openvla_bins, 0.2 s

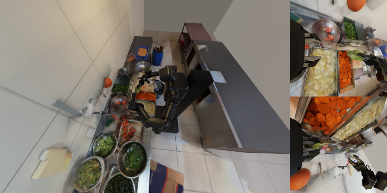R -106 -131 1277, -54 84 -11, -45 -40 -80, 9. L -158 83 1059, -15 0 99, 97 18 14, 49. Camera 1185, 1 -53 -85

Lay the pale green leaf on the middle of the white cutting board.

133 108 153 153 130 135 0 122 149 120 153 123 90 120
